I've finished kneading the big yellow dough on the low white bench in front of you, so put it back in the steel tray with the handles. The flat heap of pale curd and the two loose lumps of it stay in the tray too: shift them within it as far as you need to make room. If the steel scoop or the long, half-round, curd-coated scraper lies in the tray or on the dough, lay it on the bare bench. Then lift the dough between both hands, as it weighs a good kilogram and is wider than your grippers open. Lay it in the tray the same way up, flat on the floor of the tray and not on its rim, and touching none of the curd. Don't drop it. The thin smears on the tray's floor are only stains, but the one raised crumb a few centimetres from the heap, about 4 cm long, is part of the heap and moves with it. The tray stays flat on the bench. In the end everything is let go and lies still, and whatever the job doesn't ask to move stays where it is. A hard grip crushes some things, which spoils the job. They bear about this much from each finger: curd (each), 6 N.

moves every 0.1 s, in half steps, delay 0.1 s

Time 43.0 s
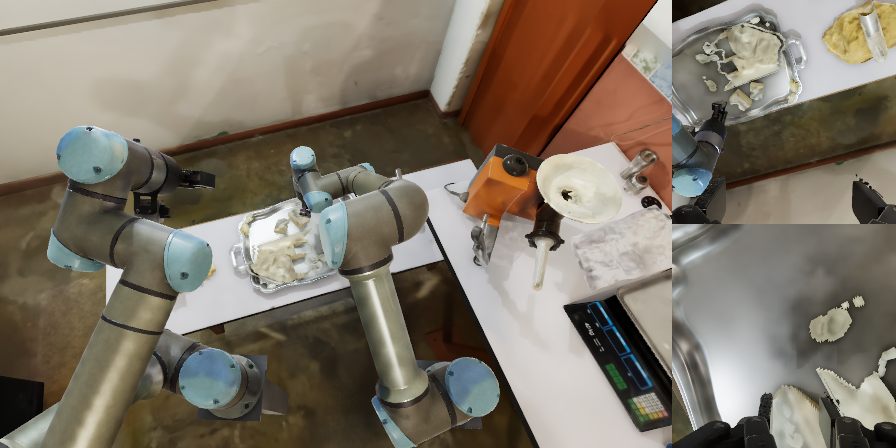C561 R478796427500600499475499403020 L425668369503589546400500505088

R500400485500574500480
R496402483500582500495
R496402483500582500500
R497404481501580498500
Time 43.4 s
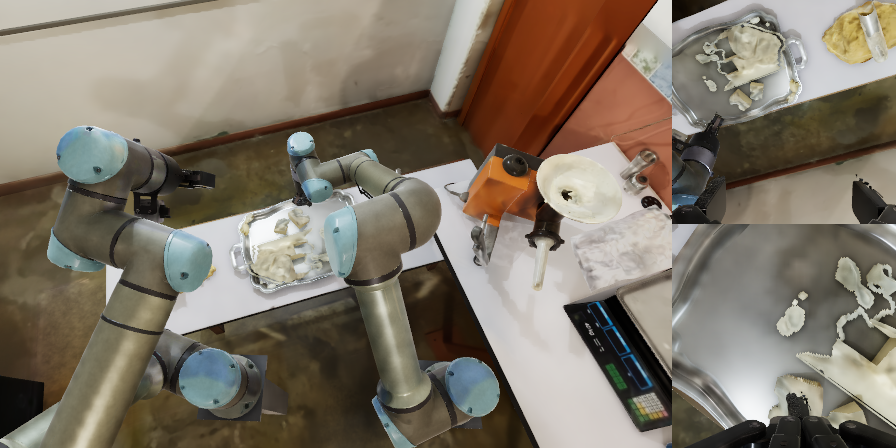C561 R478778424500600499432499427000 L425668369503589546400500505088

R497408481501578498500
R497430486502558501500
R497446492502542501500
R497474497502518501500
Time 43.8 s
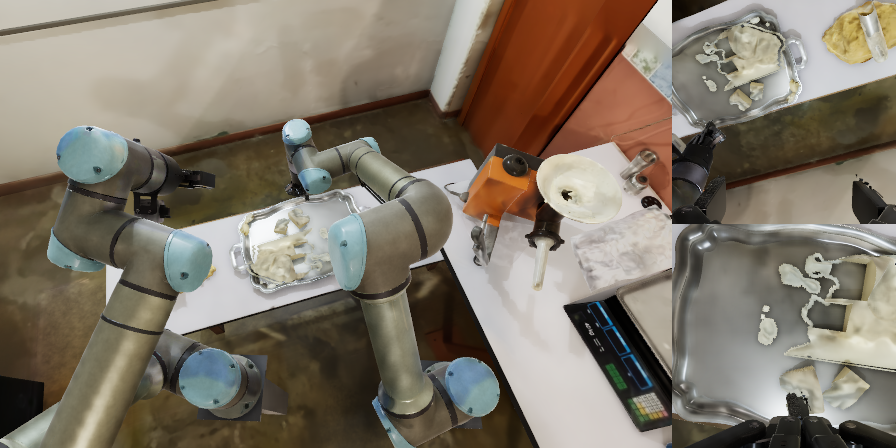C561 R478766422500600500409500459000 L425668369503589546400500505088

R498486499500508500500
R499496502
R500496500
R500496500
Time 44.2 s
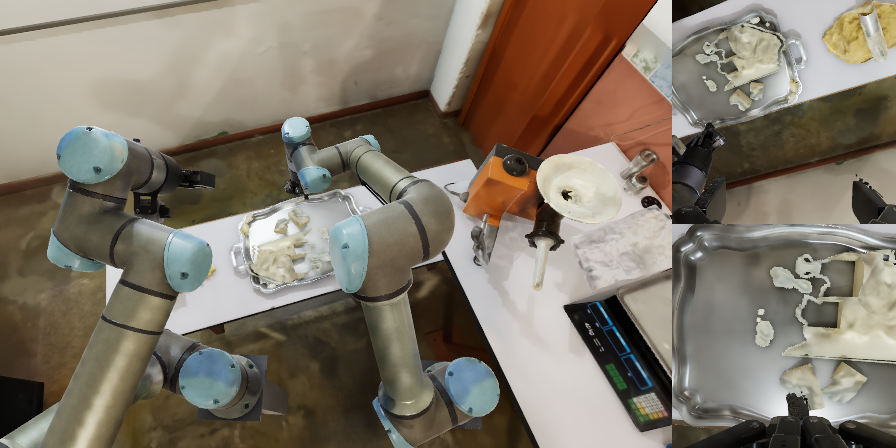C561 R478764421500600500408500462000 L425668369503589546400500505088

R500496500
hold
hold
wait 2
L489520500498498499488
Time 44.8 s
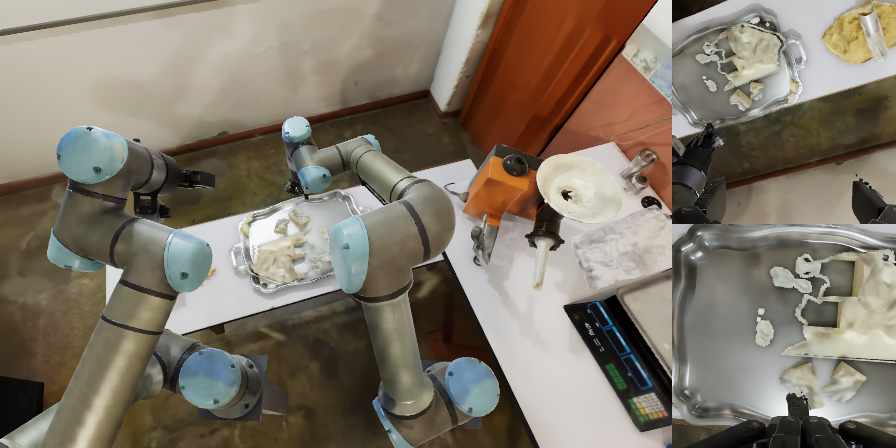C561 R478764421500600500408500462000 L425668369503589546400500505088

L476540501496494498488
L452580502492488499489
L436604502490486498500
L424626501487484499500
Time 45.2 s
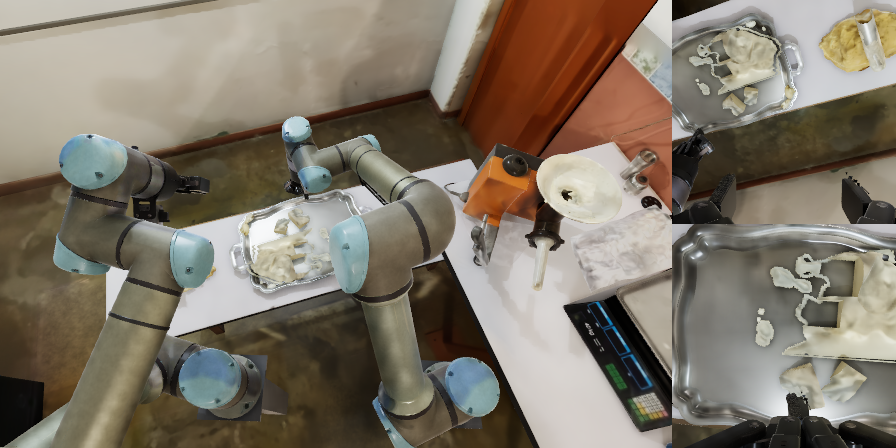C561 R478764421500600500408500462000 L418680370501590543400501499076

L421630502488484497500
L421634502487482499500
L421634502486482497500
L422634500486482498500
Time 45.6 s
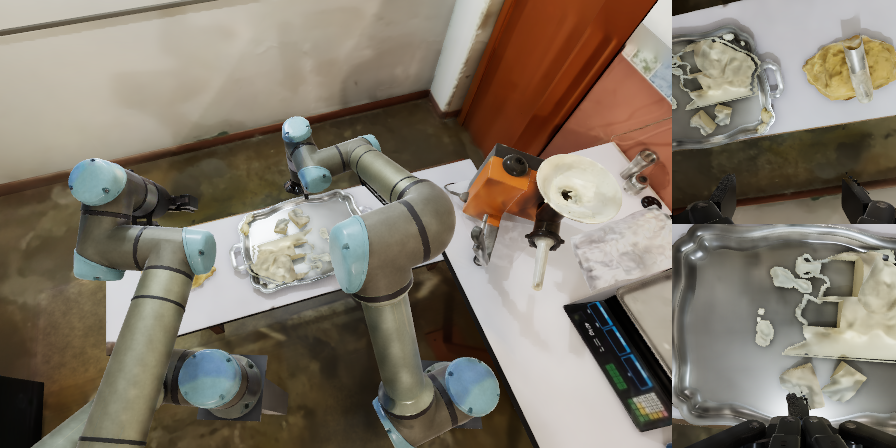C561 R478764421500600500408500462000 L403704370498593536401502488076

L419632501486482497500
L420632500487482499500
L421632502488482497500
L422634500488482497500
